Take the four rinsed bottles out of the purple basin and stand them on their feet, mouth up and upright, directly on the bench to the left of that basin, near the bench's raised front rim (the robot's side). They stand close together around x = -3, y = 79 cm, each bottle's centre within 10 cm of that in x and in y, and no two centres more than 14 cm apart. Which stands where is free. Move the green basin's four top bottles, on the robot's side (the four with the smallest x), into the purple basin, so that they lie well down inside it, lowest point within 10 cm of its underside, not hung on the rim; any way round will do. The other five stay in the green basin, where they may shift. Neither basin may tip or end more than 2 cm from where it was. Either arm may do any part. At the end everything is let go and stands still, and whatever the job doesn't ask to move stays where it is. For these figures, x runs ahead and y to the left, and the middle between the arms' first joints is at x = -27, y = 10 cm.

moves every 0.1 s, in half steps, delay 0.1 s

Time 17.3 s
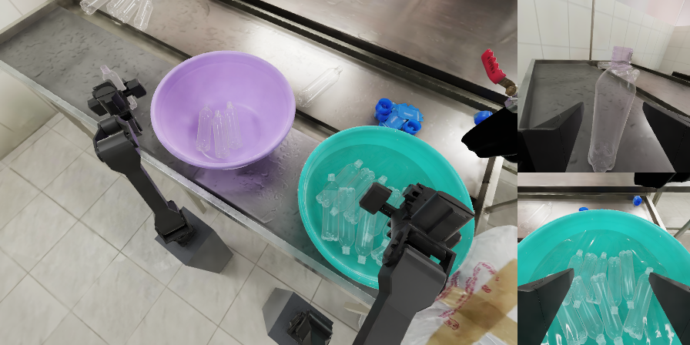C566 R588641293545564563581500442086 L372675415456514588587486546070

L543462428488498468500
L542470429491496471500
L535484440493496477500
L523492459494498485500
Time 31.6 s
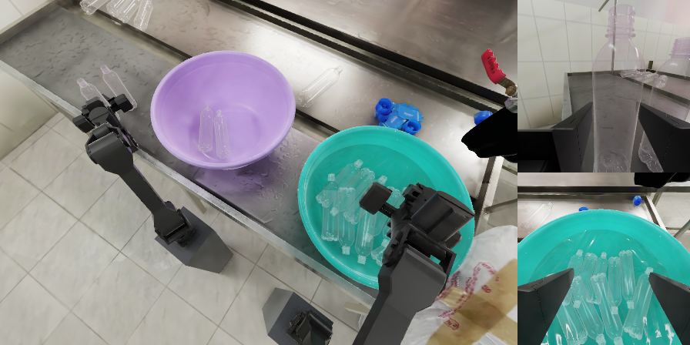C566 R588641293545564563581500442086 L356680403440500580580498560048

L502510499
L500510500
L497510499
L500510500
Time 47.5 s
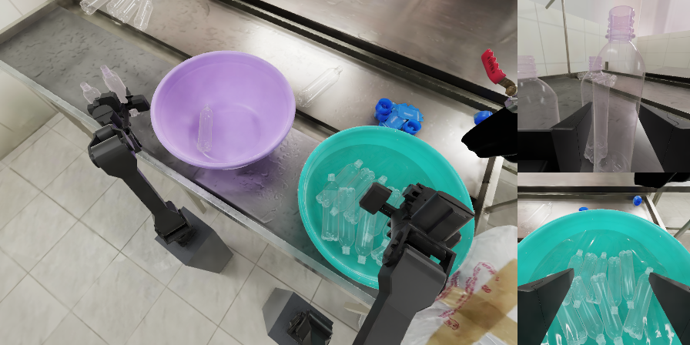C566 R588641293545564563581500442086 L379675408476499597597497524048

L502504499
hold
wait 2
L500508500
L498510501
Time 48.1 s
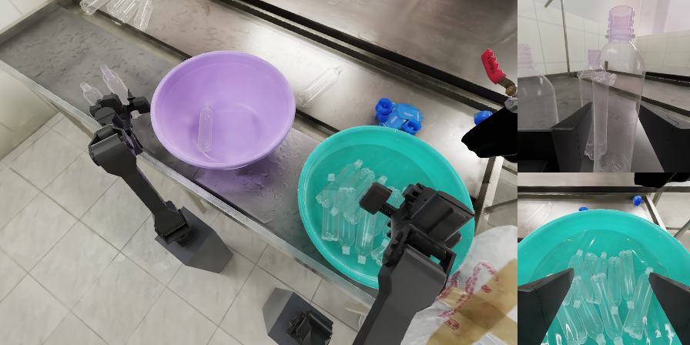C566 R588641293545564563581500442086 L379676408477499597597498523048

L498512501
L500510500
L501510502
L501510502
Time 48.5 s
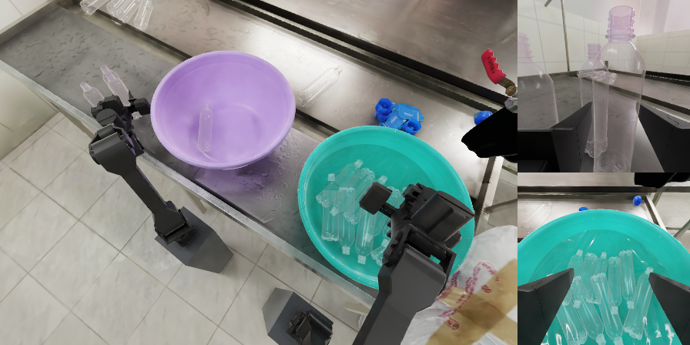C566 R588641293545564563581500442086 L379678408477499597597498523048

L500510500
L500508500
L500508500
L500510500
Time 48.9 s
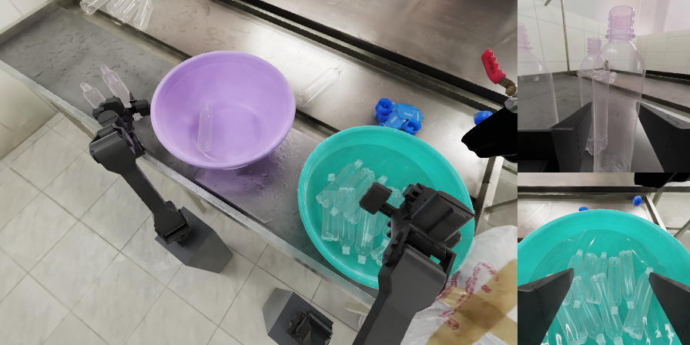C566 R588641293545564563581500442086 L379680408477499597597498523048

L500508500
L500510500
L500510500
L500508500
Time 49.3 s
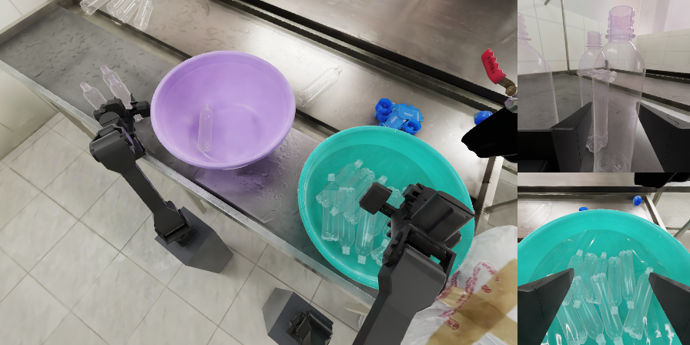C566 R588641293545564563581500442086 L379682408477499597597498523048

L500504500
hold
L500502500500500500523
L500502500500500500523
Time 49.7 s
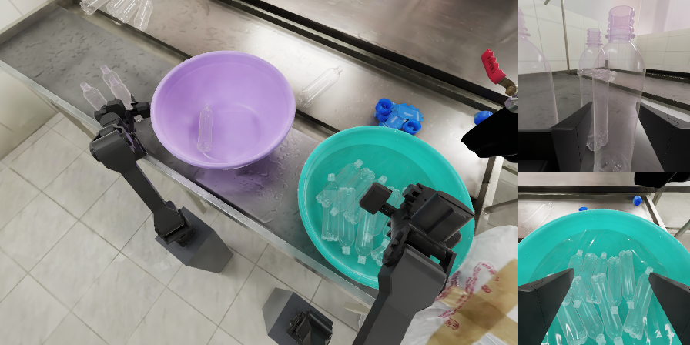C566 R588641293545564563581500442086 L379683408477499597597498523053

L500500500500500500513
hold
hold
hold
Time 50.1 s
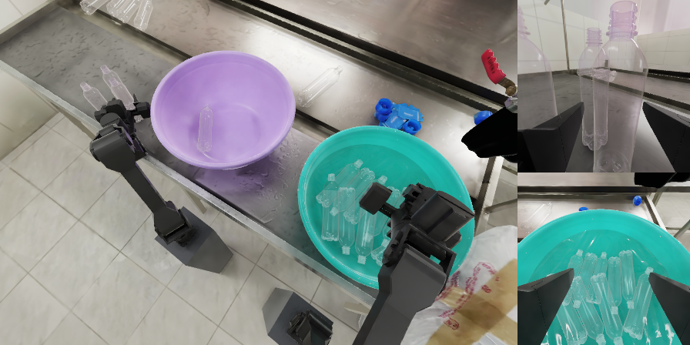C566 R588641293545564563581500442086 L379683408477499597597498523069

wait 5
L500494500
L500474500501500502500
L499448498500500504500
L500422496500500506500
L505400490500500506500
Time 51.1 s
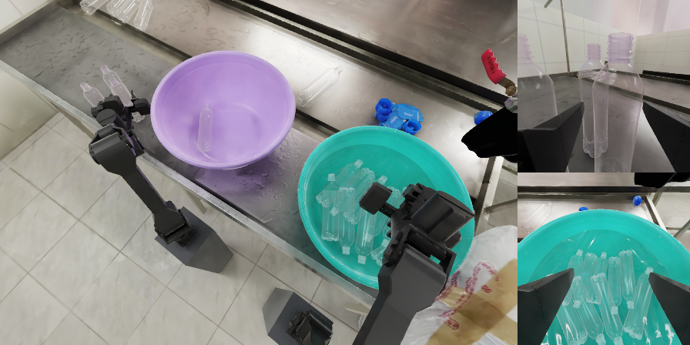C566 R588641293545564563581500442086 L379676408477499597597499523069

L512386481500498506500
L519378471499498509500
L526372460499498509500
L530376450499498509500
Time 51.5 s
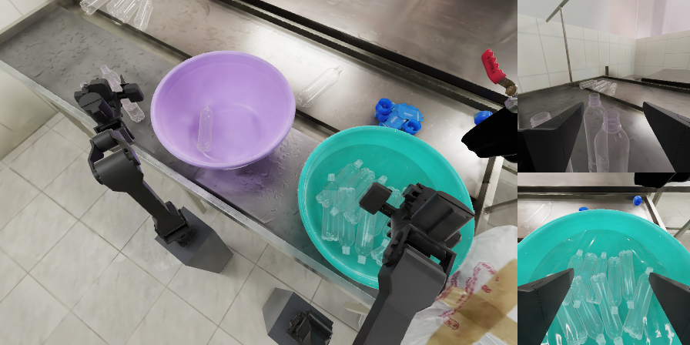C566 R588641293545564563581500442086 L382653404476498597597504524069

L536386444501500508500
L539400438501500508500
L539414440500500506500
L537432445500498506500
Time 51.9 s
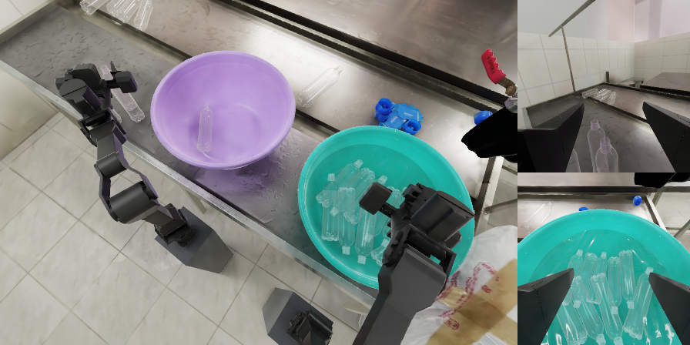C566 R588641293545564563581500442086 L388631393476497597597509524069

L529452457
L518472474
L507490489
hold
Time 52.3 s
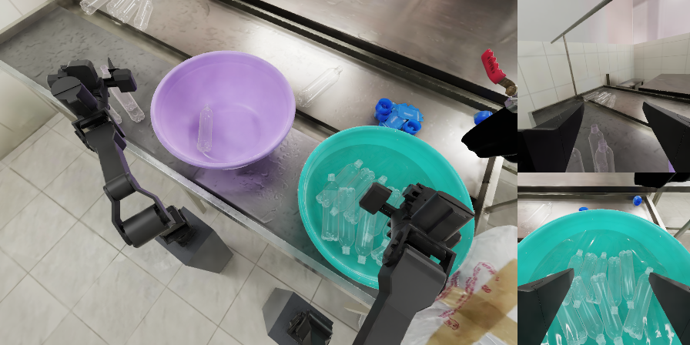C566 R588641293545564563581500442086 L393623386476496597596511525069

hold
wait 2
L504502505497500499500
L510510515493502494500
L519524529486502486500
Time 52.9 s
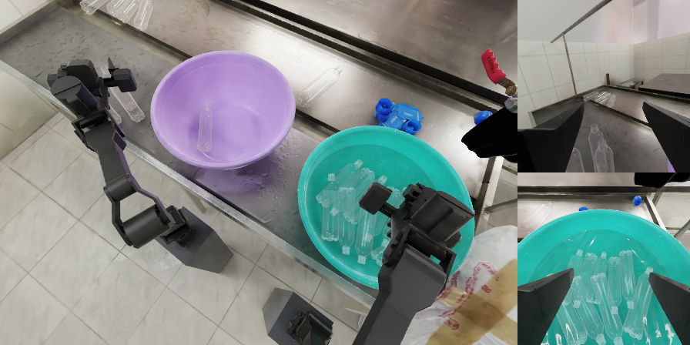C566 R588641293545564563581500442086 L394623386476497597596511525069

L531538544479504478500
L545552551473504474500
L559560555469504473500
L573568552462504474500
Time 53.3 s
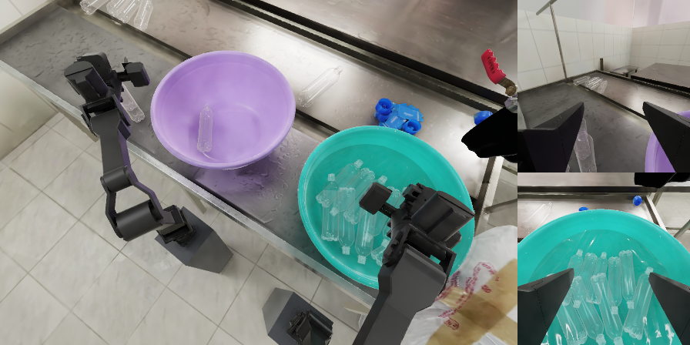C566 R588641293545564563581500442086 L402631395479515597598501521069

L581572544459502475500
L587572533456502480500
L591570521456502486500
L591564509459502492500
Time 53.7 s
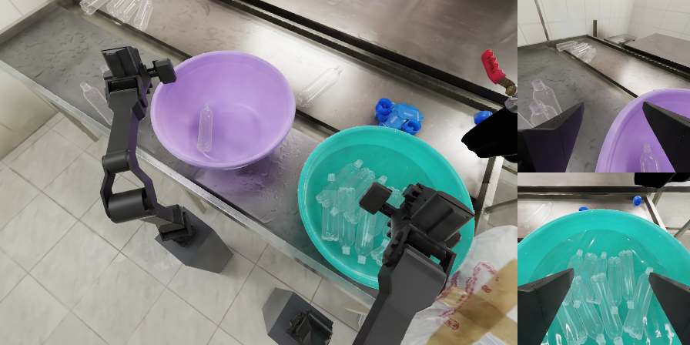C566 R588641293545564563581500442086 L419645402485545588598493520069

L587556499461502498500
L574548491464502501500
L560538488471502502500
L543526488480500503500
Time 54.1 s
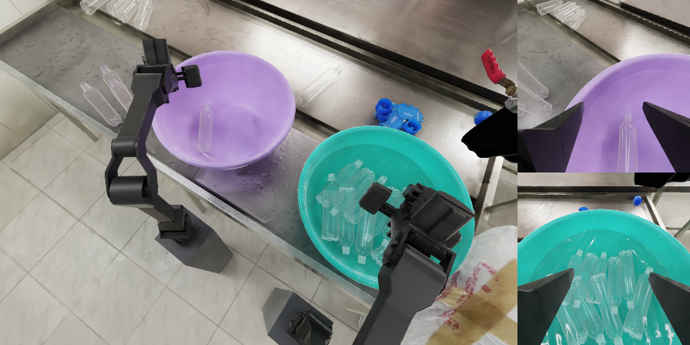C566 R588641293545564563581500442086 L435656401487567573598497520069

L527514492488500502500
L509506496
hold
hold
